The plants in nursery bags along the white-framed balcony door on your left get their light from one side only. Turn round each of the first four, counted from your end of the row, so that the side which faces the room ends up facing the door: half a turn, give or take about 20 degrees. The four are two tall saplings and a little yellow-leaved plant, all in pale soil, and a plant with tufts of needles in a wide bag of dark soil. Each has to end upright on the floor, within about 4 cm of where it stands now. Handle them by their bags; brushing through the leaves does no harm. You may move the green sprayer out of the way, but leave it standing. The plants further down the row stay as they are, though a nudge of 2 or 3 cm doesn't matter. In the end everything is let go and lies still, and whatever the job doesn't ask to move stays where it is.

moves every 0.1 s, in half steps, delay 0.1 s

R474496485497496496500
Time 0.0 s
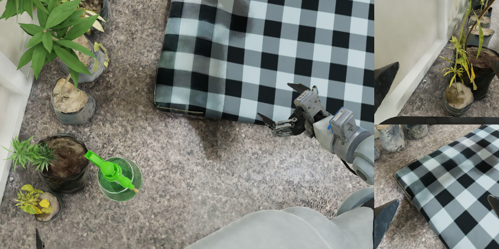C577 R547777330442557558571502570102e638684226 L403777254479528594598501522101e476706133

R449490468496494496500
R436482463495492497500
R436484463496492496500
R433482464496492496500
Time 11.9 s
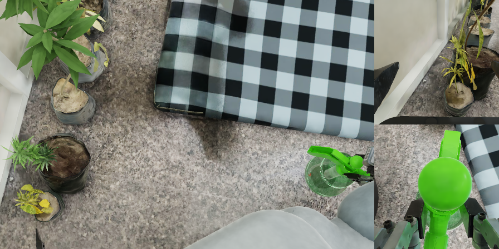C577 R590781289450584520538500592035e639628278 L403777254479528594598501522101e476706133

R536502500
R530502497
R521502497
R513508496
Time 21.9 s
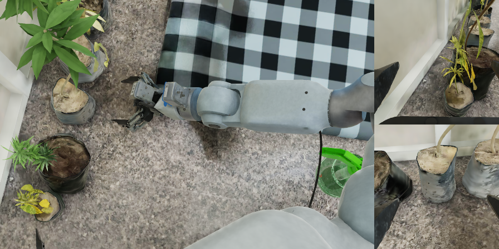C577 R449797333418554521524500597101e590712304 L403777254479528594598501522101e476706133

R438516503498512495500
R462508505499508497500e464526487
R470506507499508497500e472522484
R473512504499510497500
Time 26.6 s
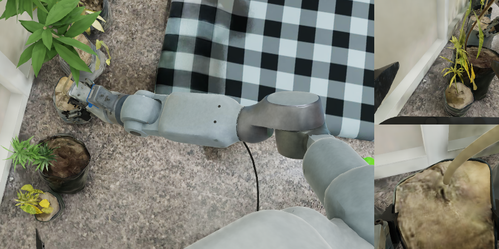C577 R418811340427561531539500592072e552723299 L403777254479528594598501522101e476706133

R479474503502498505490
R480472504502500505490
R480472504502500505490
R479472503501498507490
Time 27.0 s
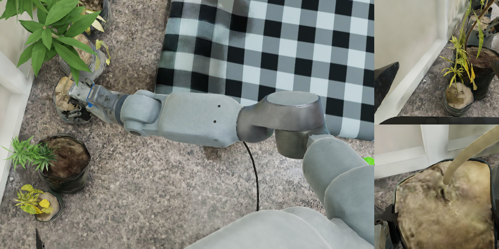C577 R418811340427561531539500592072e552723299 L403777254479528594598501522101e476706133

R479472501501498507490
R480472504504500506490
R481474506504500506490
R479474501502498505490
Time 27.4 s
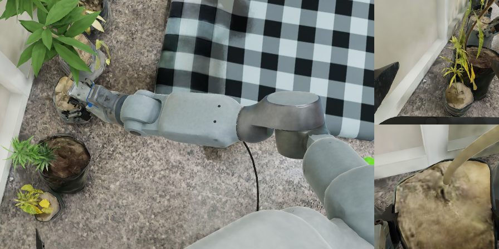C577 R418811340427561531539500592072e552723299 L403777254479528594598501522101e476706133

R479474501502498505490
R481474502502500505490
R481474502502500505490
R479474501501498507490
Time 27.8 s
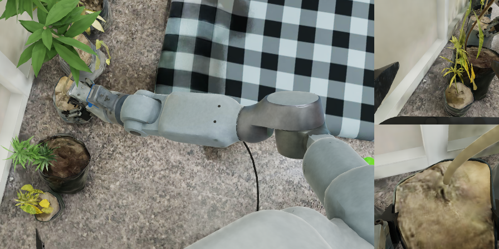C577 R418811340427561531539500592072e552723299 L403777254479528594598501522101e476706133

R478474500501498507490
R480474504502500505490
R491474496502484505490
R496474485502466505490
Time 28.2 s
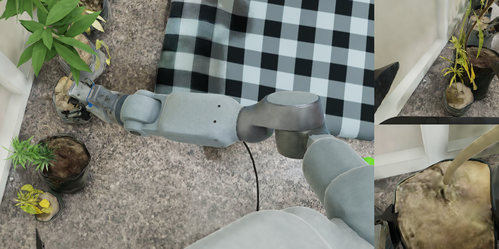C577 R418811339426561528536501593072e552722299 L403777254479528594598501522101e476706133

R510472485504460506490
R518472487504462506490
R526476479503462504490
R529478474502462505490
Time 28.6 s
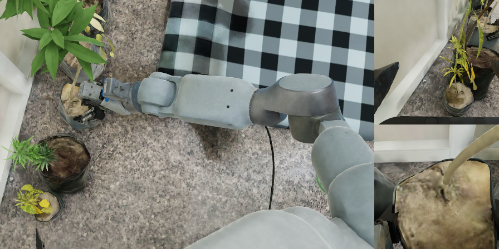C577 R424810334421561507509501600072e558718306 L403777254479528594598501522101e476706133

R532476471502462505490
R538478470502462505490
R538478465502462505490
R537480462502462505490
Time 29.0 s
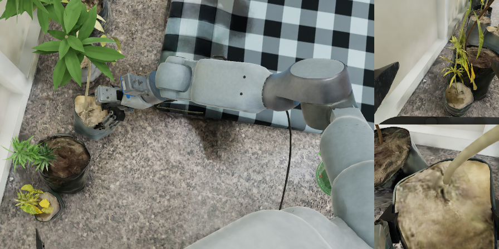C577 R434810325422560484481502598072e562713311 L403777254479528594598501522101e476706133

R536480460502460505490
R538482459503462504490
R517482479503478504490
R516482477500478504490
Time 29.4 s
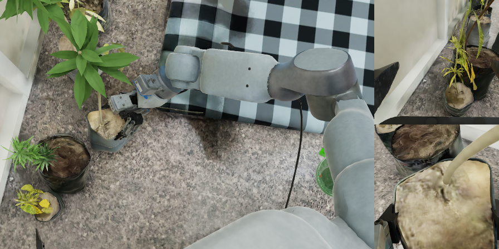C577 R445810316429560464455501589072e564710314 L403777254479528594598501522101e476706133

R527478460499470506490
R520484470500478504490e501498503
R523486471501478503490
R529480461500472504490
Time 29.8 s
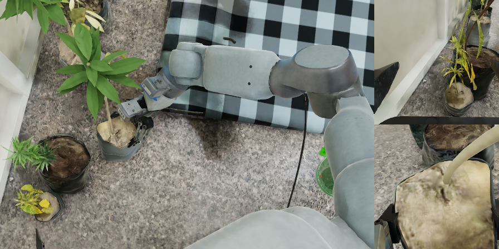C577 R452810310436560452441501581072e564709315 L403777254479528594598501522101e476706133

R521482466500476504490
R523482467500476504490
R532482458499470506490
R529486463500474504490
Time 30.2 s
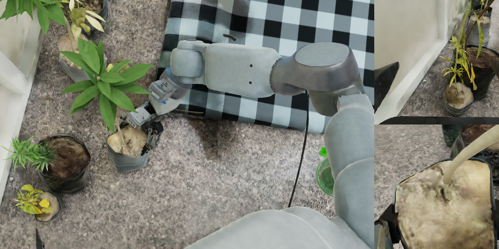C577 R462809300447559439425501566072e564707316 L403777254479528594598501522101e476706133

R529488463501476503490
R535484457500472504490
R529484459497474505490e502502496
R528490462498478504490e501506494
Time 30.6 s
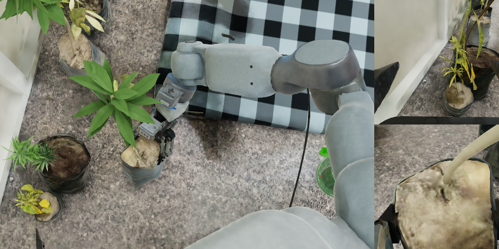C577 R471809292460560431414502551072e565707317 L403777254479528594598501522101e476706133

R520492465498482504490
R518492464497482505490
R515494470498484504490
R510494476498488504490
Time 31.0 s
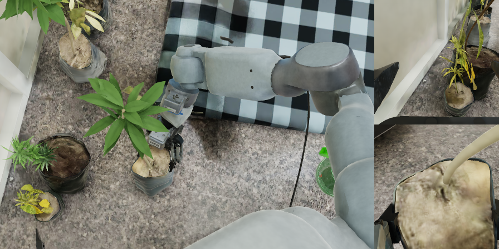C577 R477810287468559426409501541072e565708316 L403777254479528594598501522101e476706133

R498498486500494504490
R491502491
R490504493
R491506496
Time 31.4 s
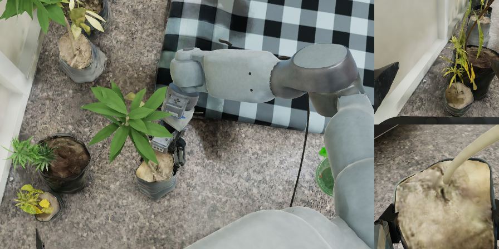C577 R478812286469560426408501538072e564708315 L403777254479528594598501522101e476706133

R491504496e490514488
R491504496e491514487
R486502497
R486500497
